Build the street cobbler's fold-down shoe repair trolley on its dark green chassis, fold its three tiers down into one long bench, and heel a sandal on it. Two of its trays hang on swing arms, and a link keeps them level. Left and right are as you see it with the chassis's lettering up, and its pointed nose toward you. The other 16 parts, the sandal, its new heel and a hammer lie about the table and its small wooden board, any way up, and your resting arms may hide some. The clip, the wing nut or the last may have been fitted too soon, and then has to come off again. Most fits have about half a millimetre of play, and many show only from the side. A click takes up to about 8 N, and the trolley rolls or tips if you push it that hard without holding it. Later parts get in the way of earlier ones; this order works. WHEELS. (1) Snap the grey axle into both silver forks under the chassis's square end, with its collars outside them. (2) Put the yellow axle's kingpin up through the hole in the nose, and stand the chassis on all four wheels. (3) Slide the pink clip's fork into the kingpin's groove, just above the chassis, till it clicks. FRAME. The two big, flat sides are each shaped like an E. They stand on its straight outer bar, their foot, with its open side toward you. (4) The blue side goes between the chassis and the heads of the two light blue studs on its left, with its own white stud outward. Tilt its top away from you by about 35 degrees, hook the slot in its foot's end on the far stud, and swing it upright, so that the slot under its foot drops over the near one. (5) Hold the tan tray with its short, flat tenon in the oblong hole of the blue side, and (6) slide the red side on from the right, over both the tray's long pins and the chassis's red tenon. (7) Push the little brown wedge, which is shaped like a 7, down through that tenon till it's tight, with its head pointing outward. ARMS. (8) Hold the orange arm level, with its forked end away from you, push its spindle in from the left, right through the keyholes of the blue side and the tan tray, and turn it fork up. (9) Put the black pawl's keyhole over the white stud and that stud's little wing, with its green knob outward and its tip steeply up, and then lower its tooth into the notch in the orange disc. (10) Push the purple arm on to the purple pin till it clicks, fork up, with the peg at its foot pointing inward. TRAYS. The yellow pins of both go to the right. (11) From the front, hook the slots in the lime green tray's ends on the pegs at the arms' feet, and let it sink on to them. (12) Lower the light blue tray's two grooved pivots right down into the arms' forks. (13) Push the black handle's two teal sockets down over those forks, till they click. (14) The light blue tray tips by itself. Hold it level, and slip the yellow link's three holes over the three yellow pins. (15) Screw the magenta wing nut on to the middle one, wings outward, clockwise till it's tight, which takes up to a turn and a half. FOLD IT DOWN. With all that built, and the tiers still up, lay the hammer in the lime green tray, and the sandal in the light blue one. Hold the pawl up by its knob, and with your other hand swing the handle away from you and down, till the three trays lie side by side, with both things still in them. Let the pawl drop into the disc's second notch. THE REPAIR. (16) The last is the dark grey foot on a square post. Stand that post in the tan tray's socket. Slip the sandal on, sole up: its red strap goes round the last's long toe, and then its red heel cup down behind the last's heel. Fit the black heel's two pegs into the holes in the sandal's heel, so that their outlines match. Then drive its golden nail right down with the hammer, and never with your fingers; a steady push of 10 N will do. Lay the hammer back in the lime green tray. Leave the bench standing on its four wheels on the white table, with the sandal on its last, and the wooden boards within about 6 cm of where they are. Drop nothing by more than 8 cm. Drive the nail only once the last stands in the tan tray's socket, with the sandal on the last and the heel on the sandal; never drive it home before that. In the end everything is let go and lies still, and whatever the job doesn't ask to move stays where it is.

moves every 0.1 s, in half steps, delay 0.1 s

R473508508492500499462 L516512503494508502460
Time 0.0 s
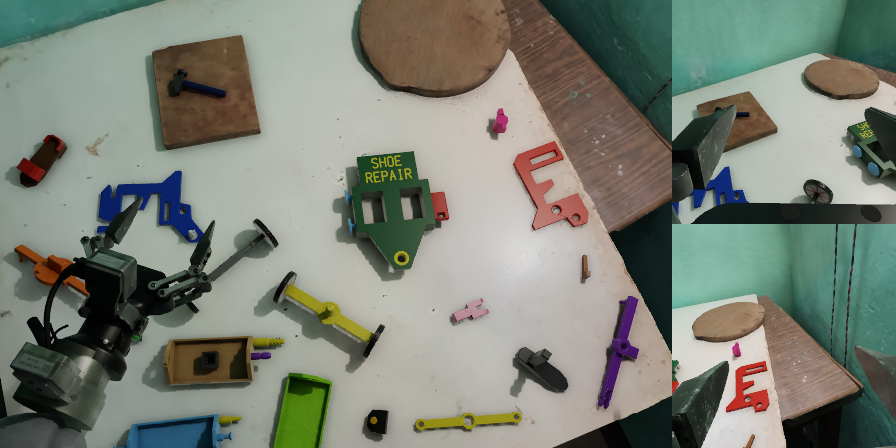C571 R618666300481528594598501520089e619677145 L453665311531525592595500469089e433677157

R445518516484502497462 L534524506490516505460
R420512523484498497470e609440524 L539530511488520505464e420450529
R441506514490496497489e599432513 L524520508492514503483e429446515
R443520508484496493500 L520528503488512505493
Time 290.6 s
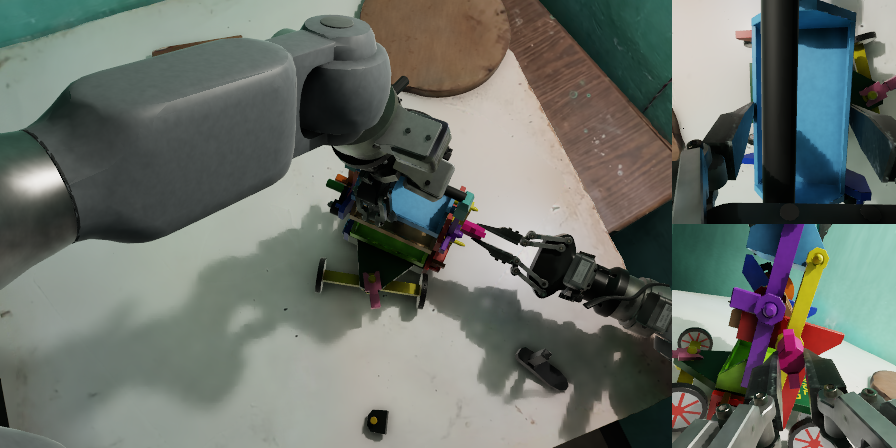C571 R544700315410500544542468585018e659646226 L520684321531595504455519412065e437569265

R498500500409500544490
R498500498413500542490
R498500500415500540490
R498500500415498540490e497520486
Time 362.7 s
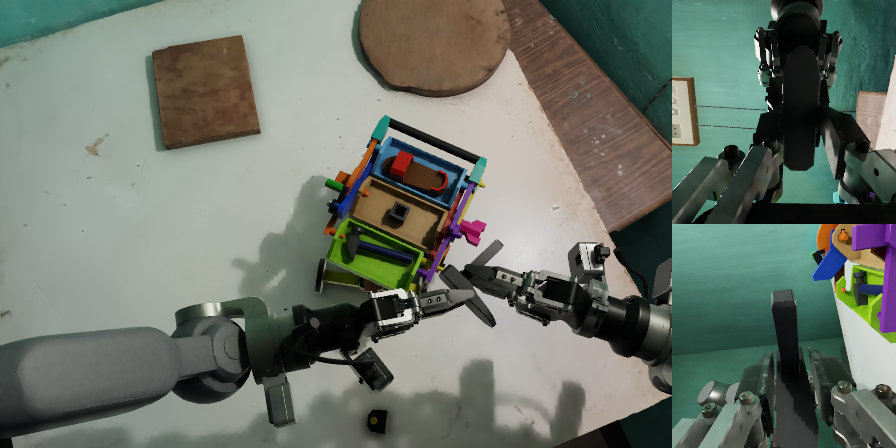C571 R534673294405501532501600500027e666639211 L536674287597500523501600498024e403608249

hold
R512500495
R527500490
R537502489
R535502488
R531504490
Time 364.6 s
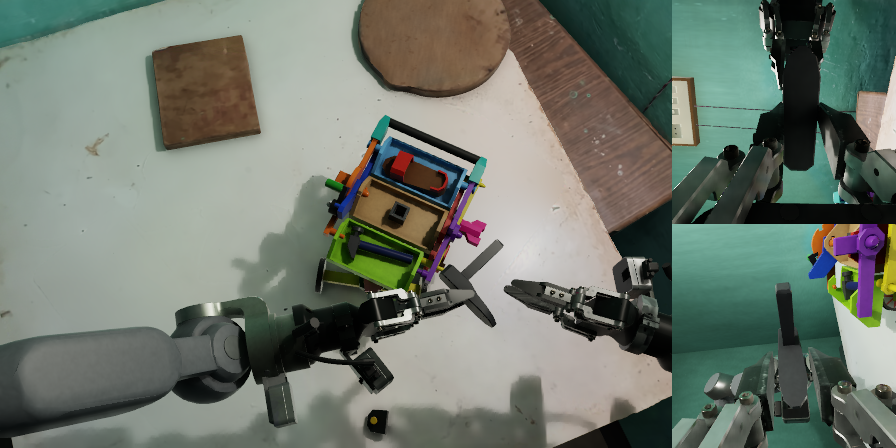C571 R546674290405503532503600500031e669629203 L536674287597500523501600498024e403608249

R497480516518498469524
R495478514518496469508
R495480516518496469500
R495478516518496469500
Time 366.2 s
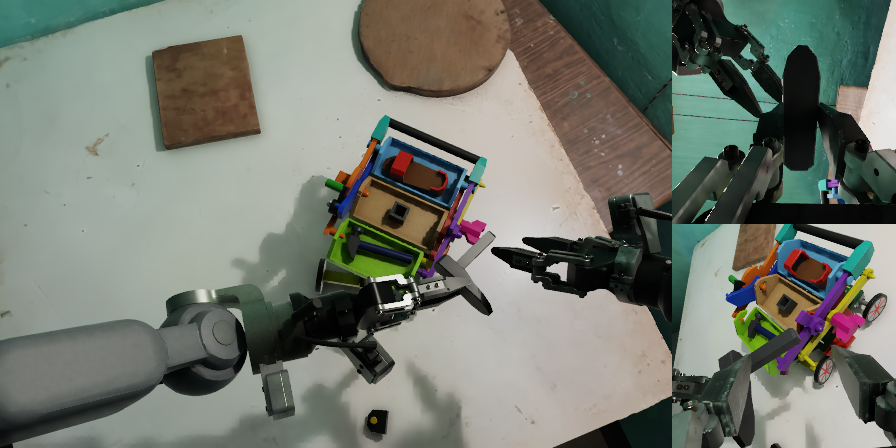C571 R546670301437565542577552536059e667628214 L535674290596510525493599487024e401604244

R496494500 L490468527473494520490e487464457
R498496502 L492474526472494522490
R498496502e502484504 L492478530472494522490
R498496502e502482502 L494482528472496522490
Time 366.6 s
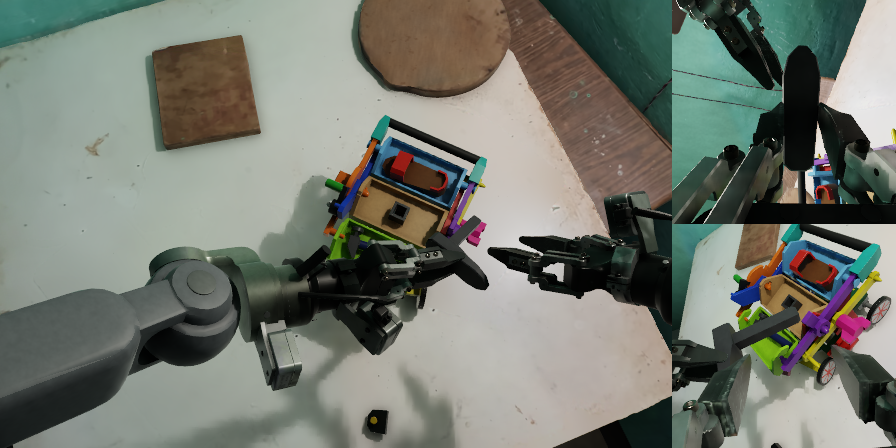C571 R545669300437565542577551538059e667628216 L533669295592531525478591464024e399595236

L490490531472496522490
L488492533474494524490e527452518
L488494535474494524490e531454522
L490492535472494522490
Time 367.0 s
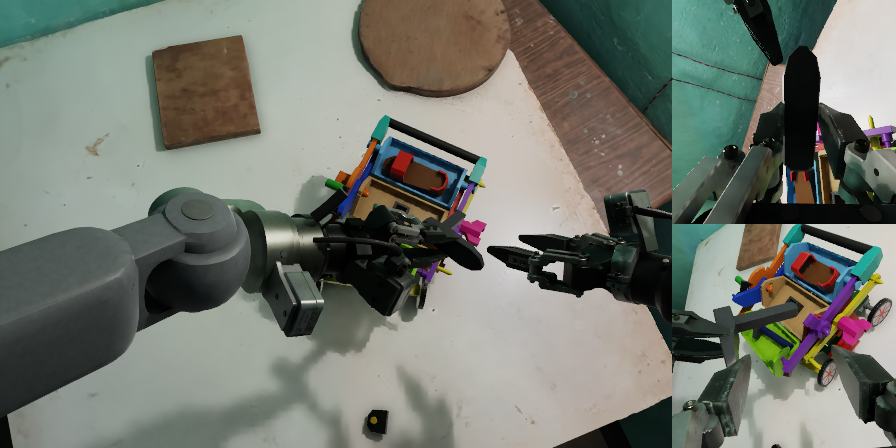C571 R545668301436565542577551539059e667627216 L531668300583553517465573442024e405583239

L487496539472492524490
L487500539472492524490
Re502484500 L487502539472494522490
Re502482500 L485504539472494522490e553476546
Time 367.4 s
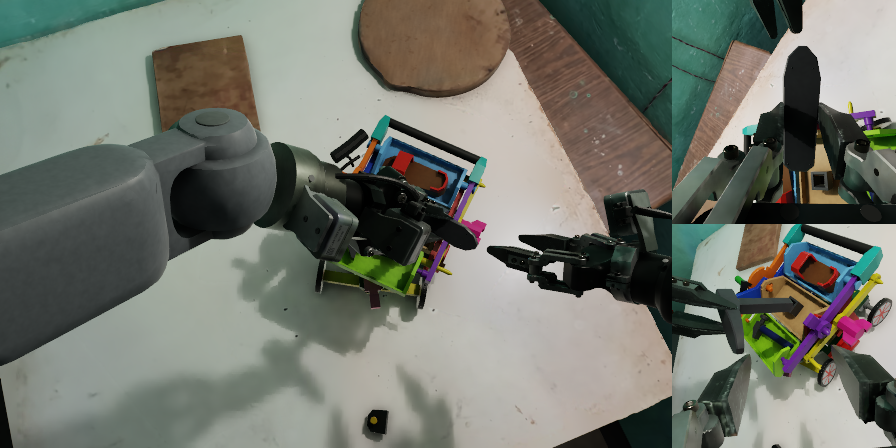C571 R544668301436565542577551539059e667626216 L528668305572569507457552426024e415572247

L487510539472492524490e555486550
L489512537472492524490
L492516536473492520490
L492518534477494516490
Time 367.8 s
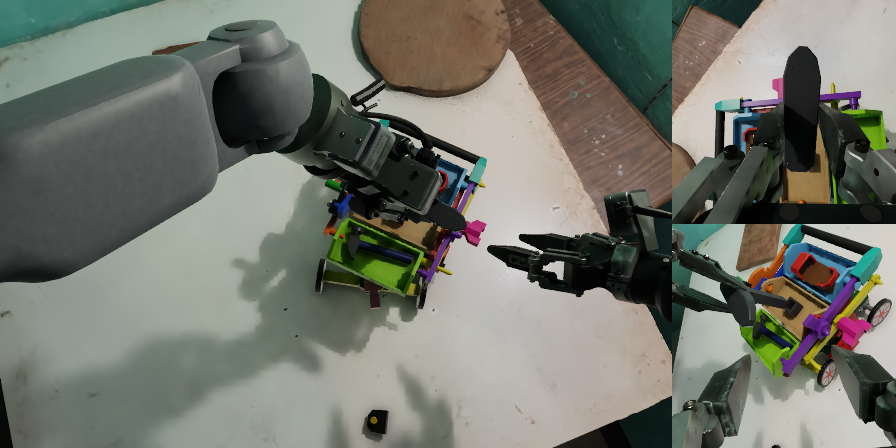C571 R545668301436565542577551539059e667625216 L526670310560580495454530417024e426568255

L492518528481494515490
L497510518491496507490
L497508514494498506490
Re502486500 L495510510489498507490
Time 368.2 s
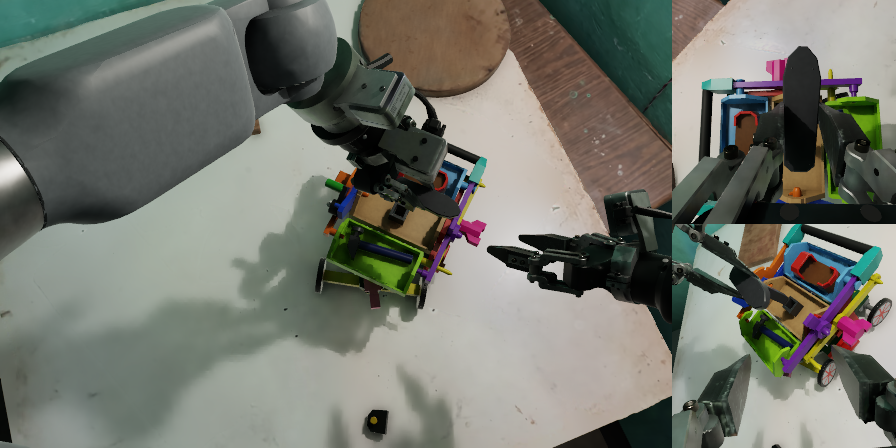C571 R545668301436565542577551539059e667624216 L524673315552584486455513412024e435568263

Re502484500 L497512512489496507490
L497510514489496507490
L497510512489498507490
L497510512489498507490e517518521
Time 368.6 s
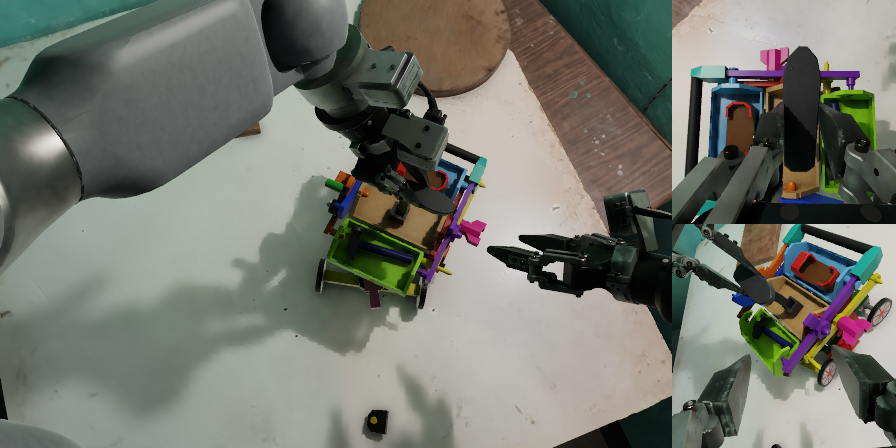C571 R545668301436565542577551539059e668622216 L524675316548586481455505411024e439569266

L499506508494498504490e505514512
L502502504
hold
hold
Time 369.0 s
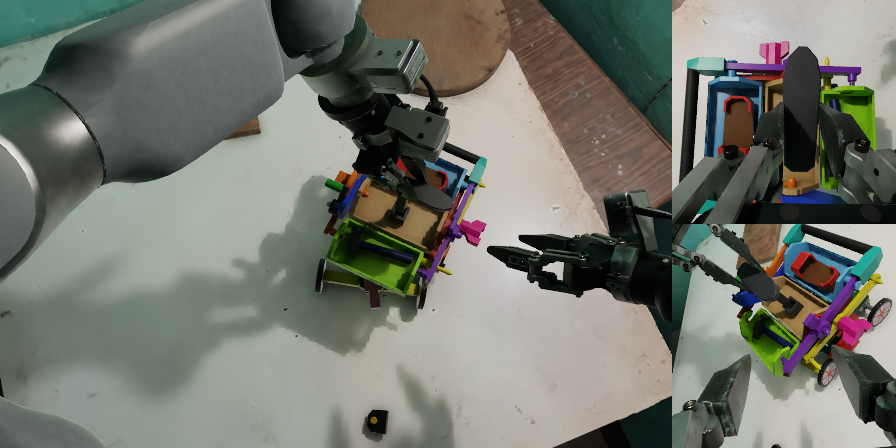C571 R545668301436565542577551539059e668622216 L523676318545586478456500410024e441571269

hold
L502502500
L502506502500498502490
L502508502
L502508502500496502490
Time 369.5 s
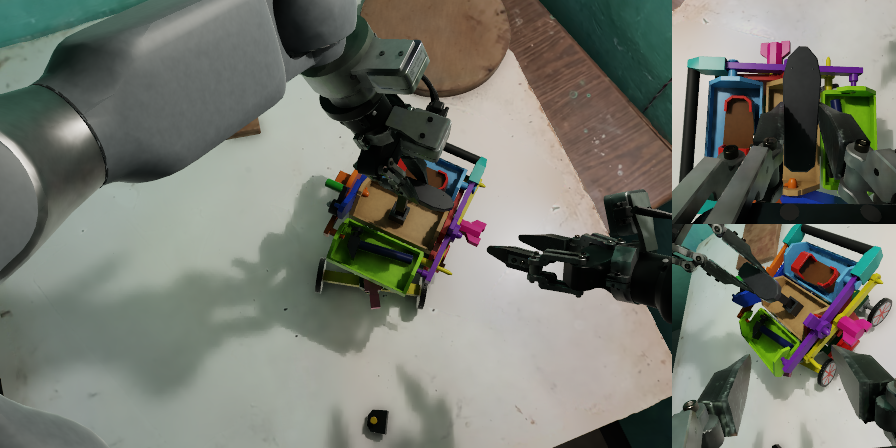C571 R545668301436565542577551539059e668622216 L524676318545587478457500410024e442572269

L500510500
L500510496
L500508496
L500508498
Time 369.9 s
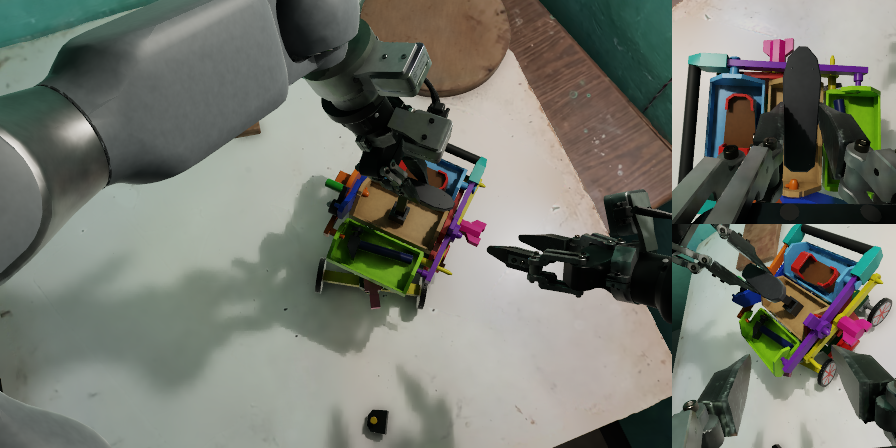C571 R545668301436565542577551539059e668622216 L524678318545587479458500409024e442572270

L500508498
L498510498
L498510498
L498510498
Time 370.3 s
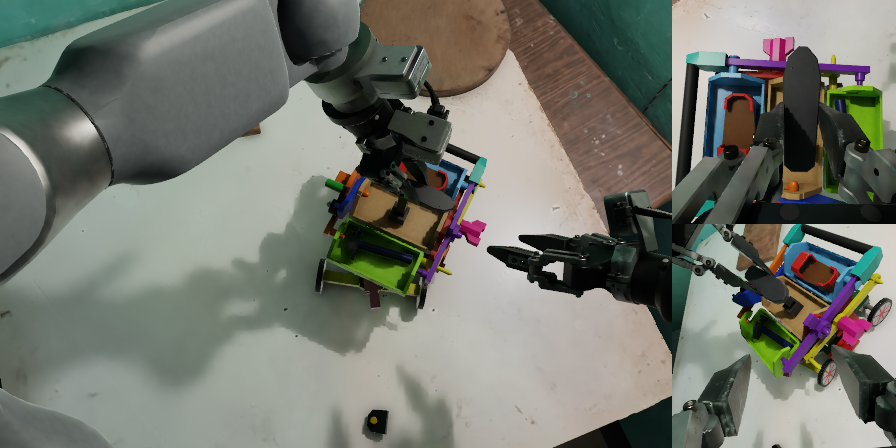C571 R545668301436565542577551539059e668622216 L524679318545587479458500409024e442572270

L500508498
L500508498
L498506498
L498506500
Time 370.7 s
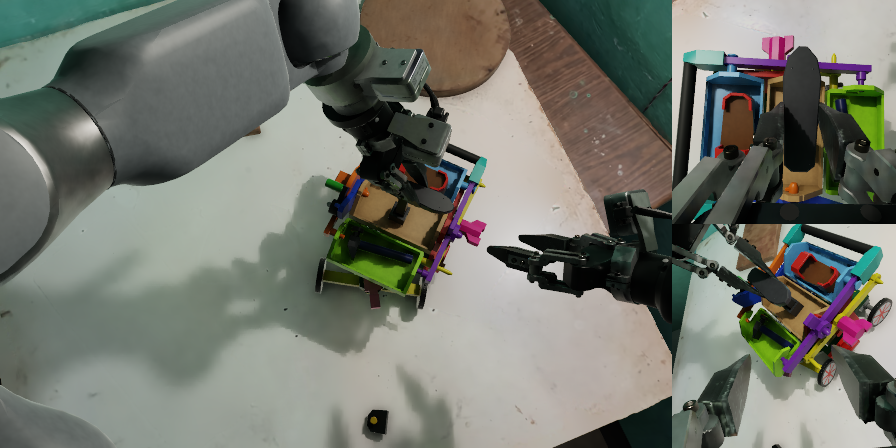C571 R545668301436565542577551539059e668622216 L524680318545587479458500409024e442573270

L498504500
hold
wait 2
L500506500
L500510500
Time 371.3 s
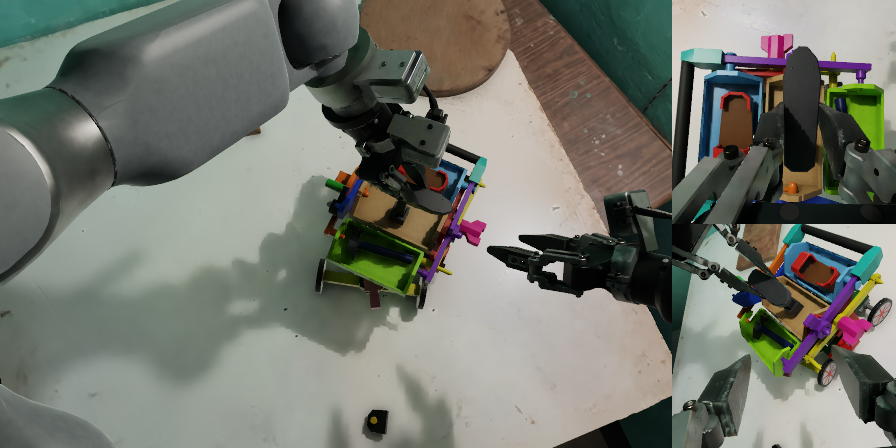C571 R545668301436565542577551539059e668622216 L524680318545587479458499409024e442573271

L500514500
L500512500
L502510500
L502506500
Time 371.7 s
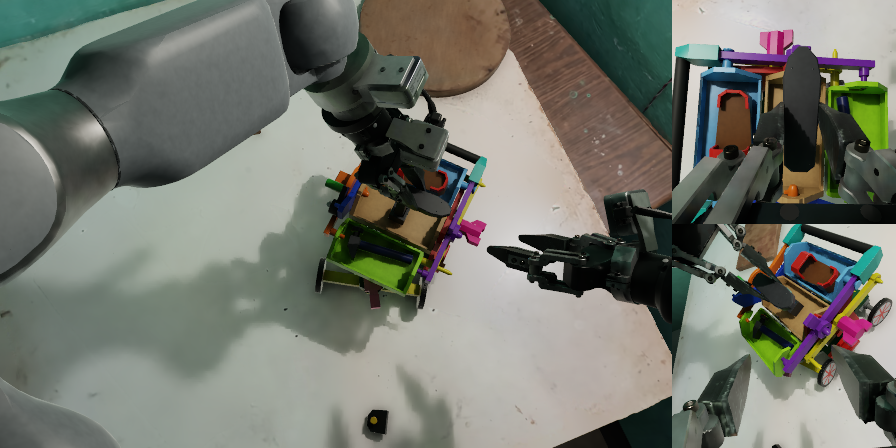C571 R545668301436565542577551539059e668622216 L524683318545587479458499409024e442574271

L500504500
L500504500
hold
hold
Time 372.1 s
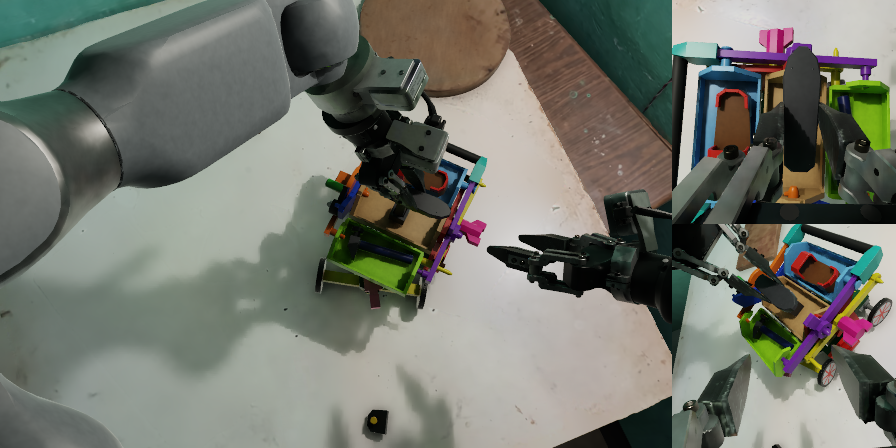C571 R545668301436565542577551539059e668622216 L524683318545587479458499409024e443574271

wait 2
L500500500500500500517
L500500500500500500517
L500500500500500500515
L500500500500500500506
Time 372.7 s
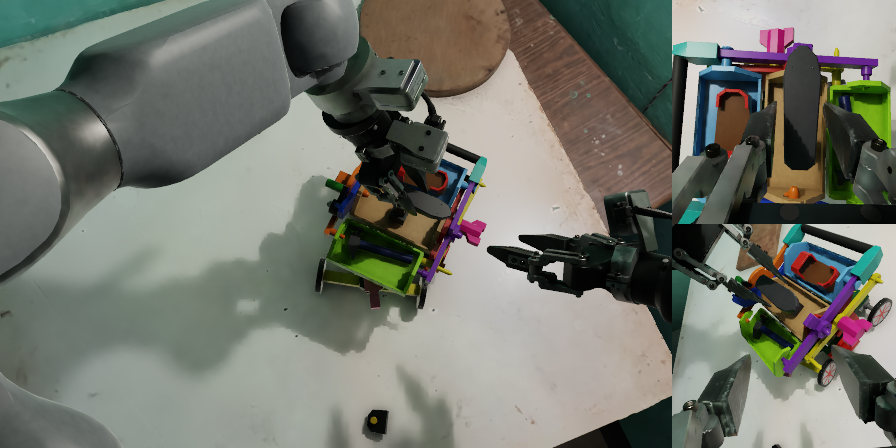C571 R545668301436565542577551539059e668622216 L524684318545587479458499409036e443574272

hold
hold
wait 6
L494488502
L488476505
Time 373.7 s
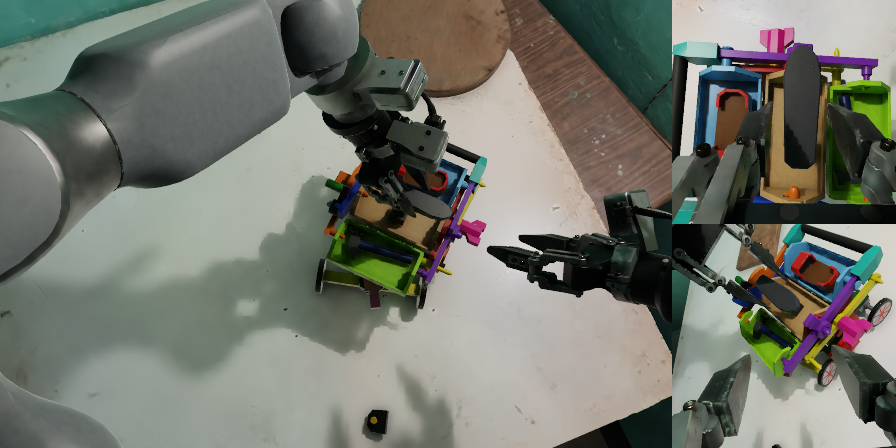C571 R545668301436565542577551539059e668622216 L524684318545587479458499409039e442574271

L474452524
L465438538502500502500
L470456562506502502521
L479482571508504503521e513522519
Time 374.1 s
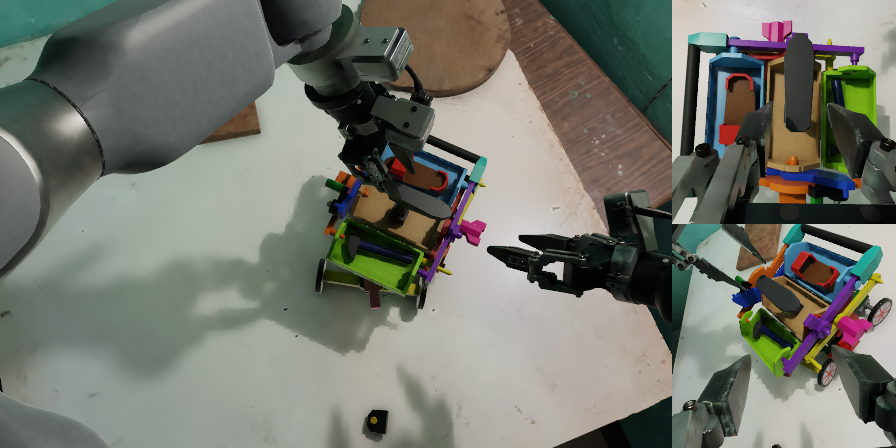C571 R545668301436565542577551539059e668622216 L518675323543588478457499410042e442573270

L483500567506502504515e518528525
L491500545504500502505
L496510534
L494522524502502502500
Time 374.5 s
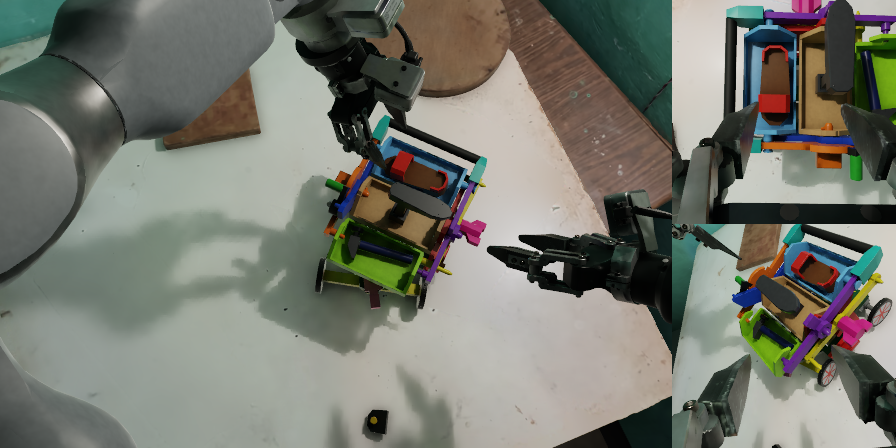C571 R545668301436565542577551539059e668622216 L515675333541589481455501410059e445576274

L495526520
L495520518
L493516516502500502500
L495514512
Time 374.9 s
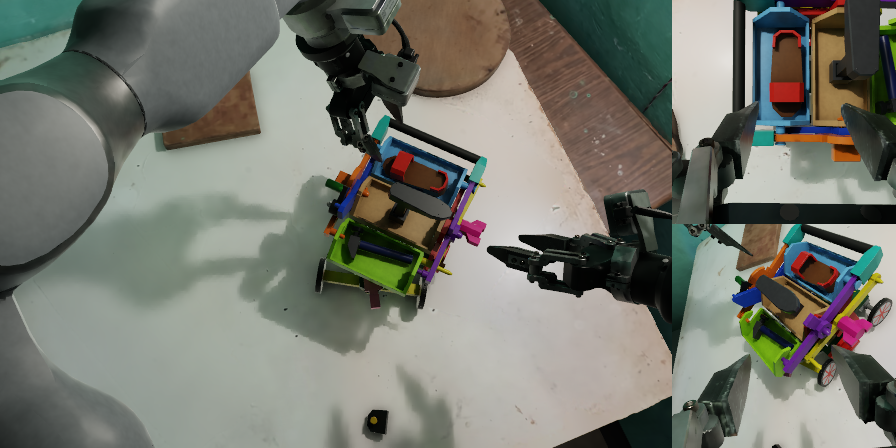C571 R545668301436565542577551539059e668622216 L514679337540590481454501411060e447579276

L499510510
L497512510
L495512512
L495510510502502500500
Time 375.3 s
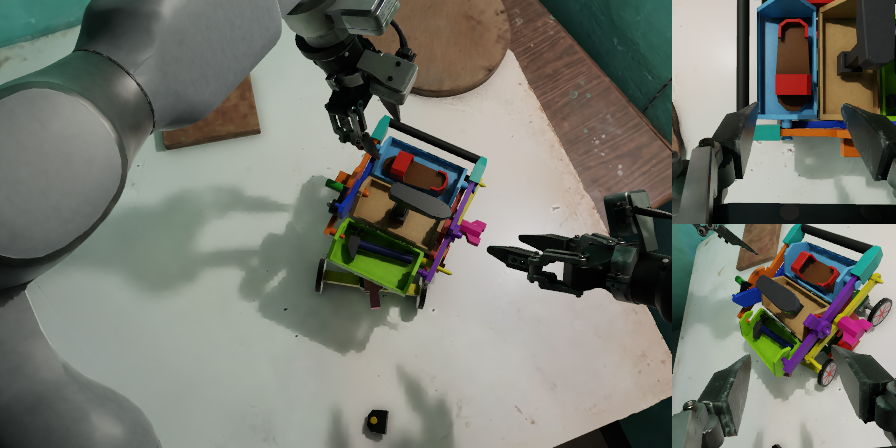C571 R545668301436565542577551539059e668622216 L514681339539590482454502411060e448581277

L498506504
hold
hold
hold
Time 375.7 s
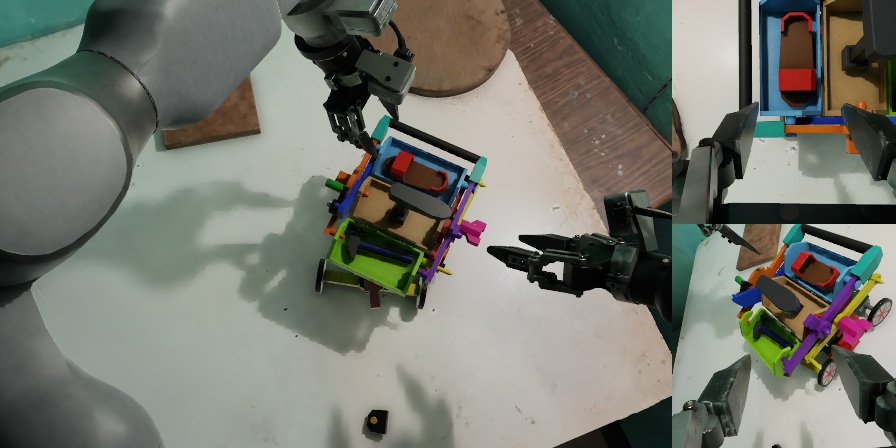C571 R545668301436565542577551539059e668622216 L514682340539590482454503411060e449582278

L508526495498498502492
L517546491496498504492
L517548487496498504494
L515536493
L510528495
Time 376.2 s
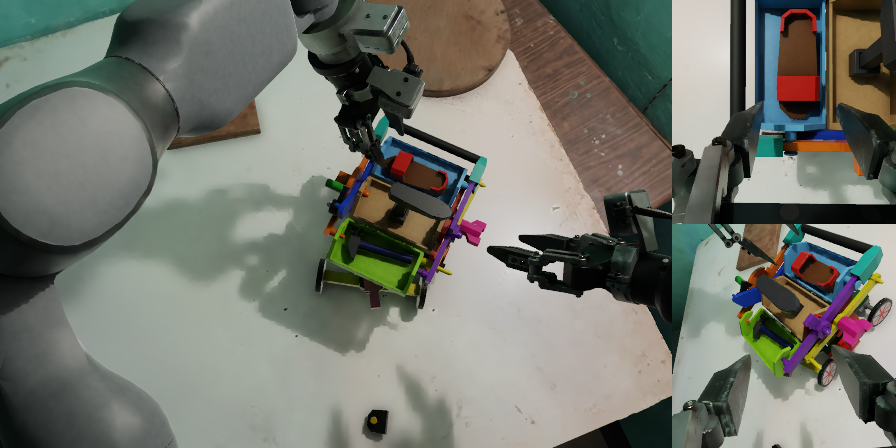C571 R545668301436565542577551539059e668622216 L516689339538591481455501411053e451584280

L511528491498500502500
L507520492
L506516496e496518506
L504514498e494518504
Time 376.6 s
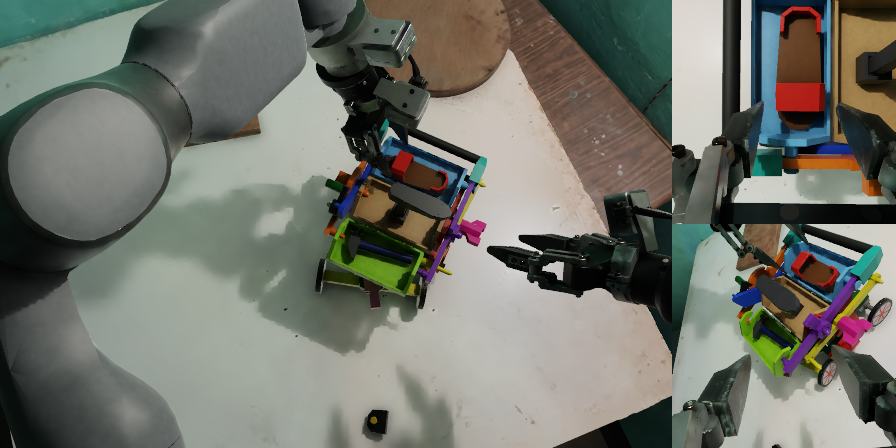C571 R545668301436565542577551539059e668622216 L518694338537591481455500411053e452586281

L508512495
L506510496
L506512496
L506514496
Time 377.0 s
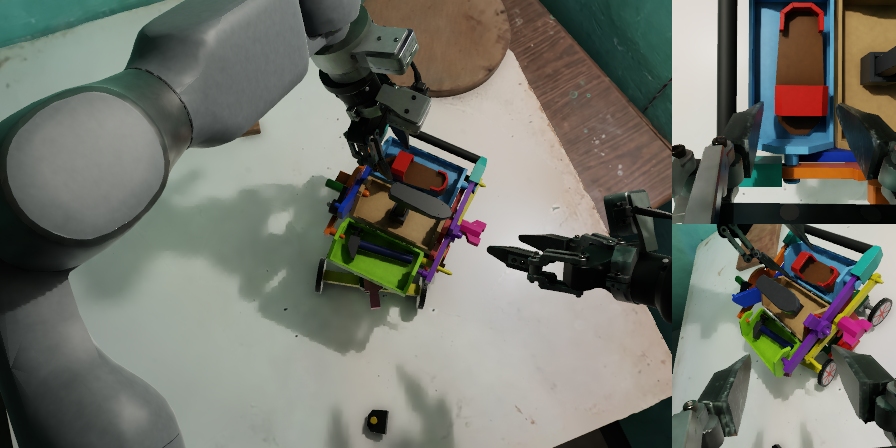C571 R545668301436565542577551539059e668622216 L519696337537591481455500411053e452588282

L504508496
L502504498498500500460
L502500500500500500460
L502500502500500500460
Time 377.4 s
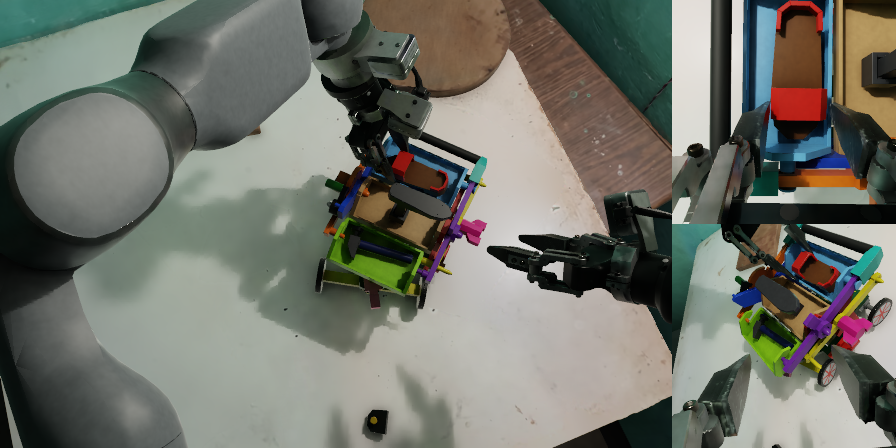C571 R545668301436565542577551539059e668622216 L519698337537591480455499411040e452589282

L502498500500500500465
L502498500500500500465
L502498500500500500465
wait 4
L500490500
L500480500
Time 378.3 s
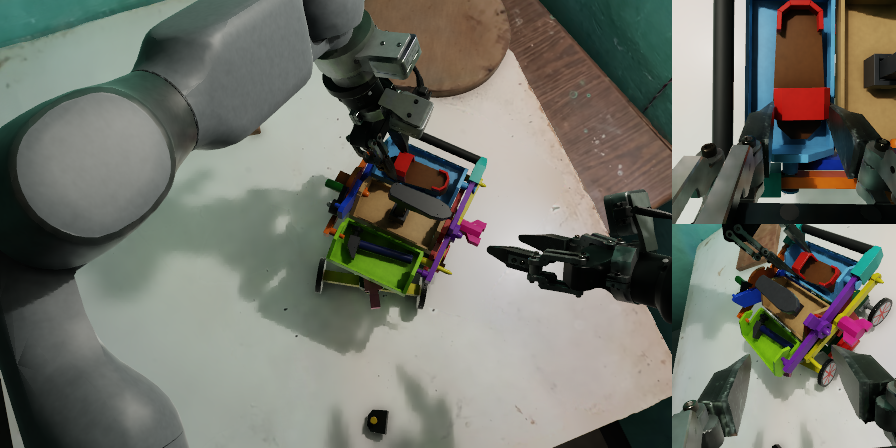C571 R545668301436565542577551539059e668622216 L520698337537591481455499411036e452588282

L498454500496496496490
L496434498492492493490
L494446506496492496490
L494446504491486491490e473500490
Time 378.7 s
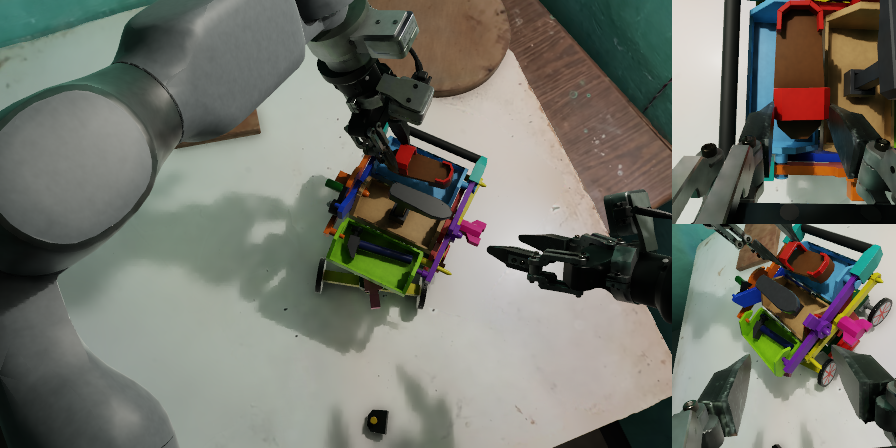C571 R545668301436565542577551539059e668622216 L519690336539589478457497410036e450586280

L490438495481478485490e461510489
L488454503487482489490
Re500486500 L490456503487484489490
Re500484500 L494438496481480485490
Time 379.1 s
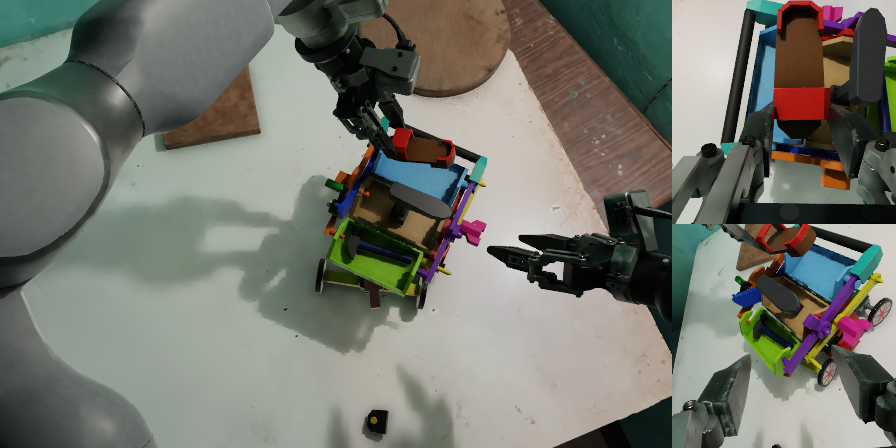C571 R544668301436565542577551539059e668622216 L518678335549584475468490406036e444586278

L486454505489482489490
L486456503489482489490
L492442493479478485490
L484450497477474484490
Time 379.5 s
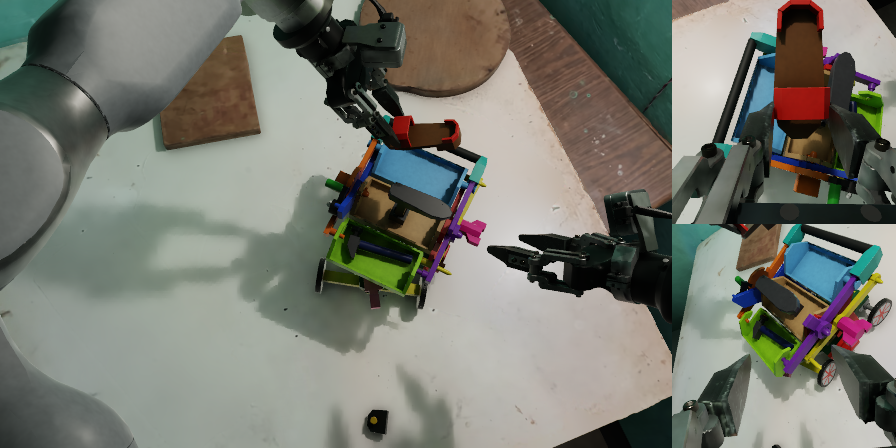C571 R545668301436565542577551539059e668621216 L517667335560575473480481404036e439586276

L484466501479474485490
L484478497477474482490
L484486493477474482490
L485490491477474482490
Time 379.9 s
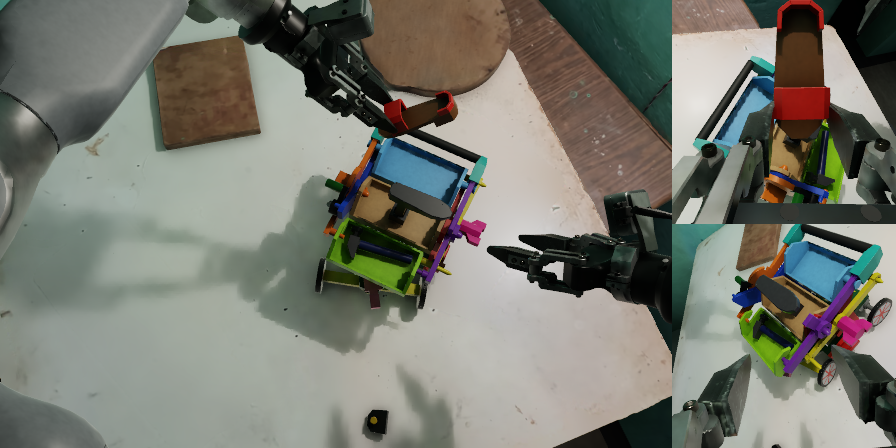C571 R545668301436565542577551539059e668620216 L514659334574563474495467406036e432589272

L487490491475474482490
L487494491475474482490
Re500486500 L486496493477476482490
Re500486500 L487498491477476484490
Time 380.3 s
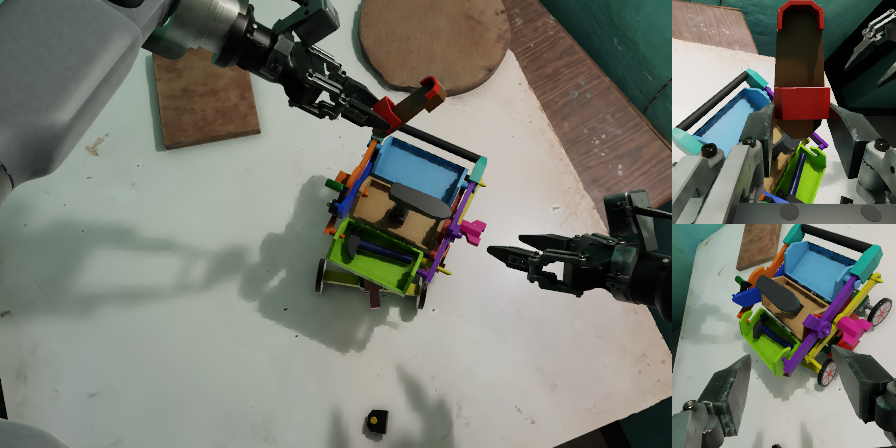C571 R544668301436565542577551539059e668620216 L512656334585548480507451413036e423593267

L489500491475474484490e452536467
L489502489475474482490e452536463
L489502489477476480490
L489504489477476482490
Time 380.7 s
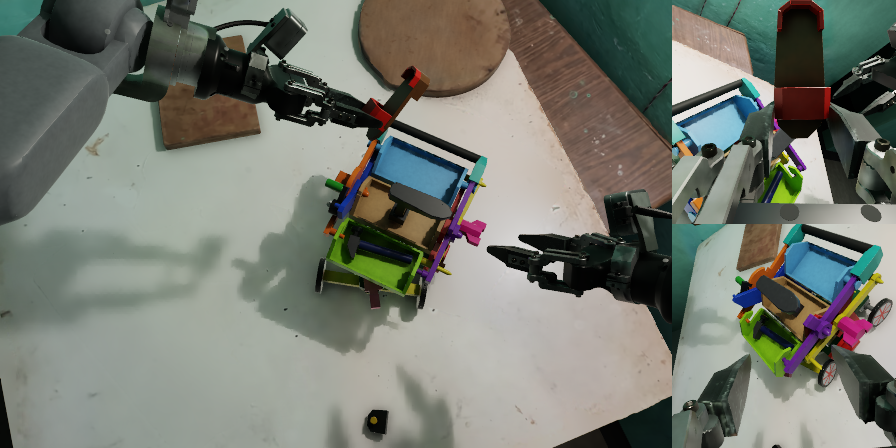C571 R545668301436565542577551539059e668619216 L509655333593534490516436425036e413599260

L487506491475474482490
L487506489475476482490
L489506487475476482490
L489506487477476484490
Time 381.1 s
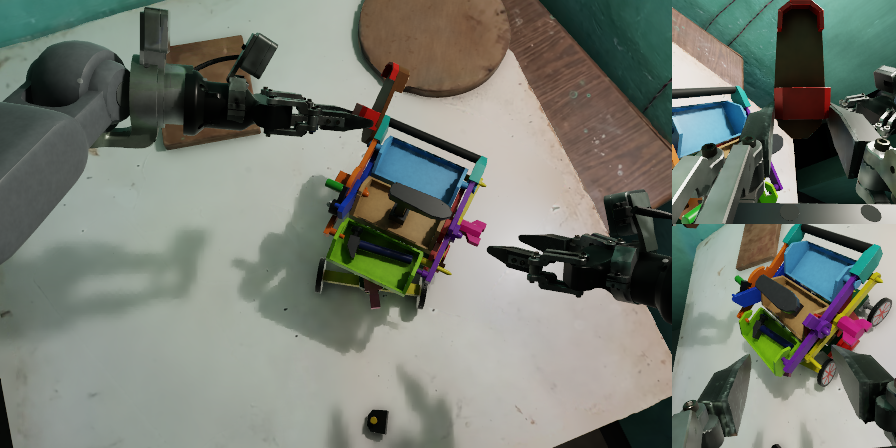C571 R545668301436565542577551539059e668618217 L507655333598521504519422441036e406603252

L489506487477476484490
R481492517497506514500e497494514 L489506487475476482490
R460486533494512528500e492500526 L487508487475476482490e477506458
R455490541492514532500 L487508487475476482490e477504456
